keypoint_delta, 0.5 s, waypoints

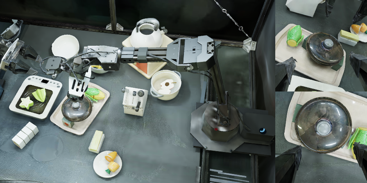R -212 1061 704, -32 95 4, 14 0 99, 62. L -352 1031 791, 91 36 -23, -10 -35 -93, 63. Camera 1219, 0 83 55, 100 0 0

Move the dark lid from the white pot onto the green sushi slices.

done
